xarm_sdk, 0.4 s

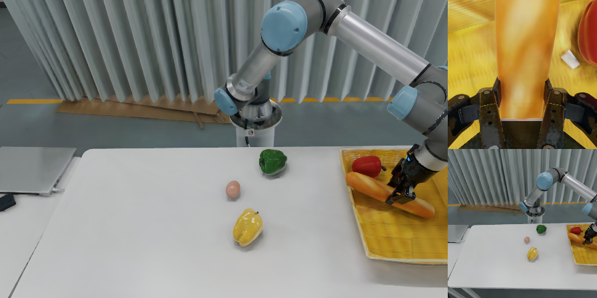R 260 611 56, 7 -25 -96, -96 -29 0, 48. Camera 969 579 824, -55 -45 -70, -58 81 -6
arm.set_servo_cartesian([259.5, 611.3, 55.6, 180.0, -15.2, -73.4])
arm.set_gripper_position(460)

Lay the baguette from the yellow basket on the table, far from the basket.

arm.set_servo_cartesian([264.2, 612.3, 112.5, 180.0, -15.2, -73.5])
arm.set_gripper_position(78)
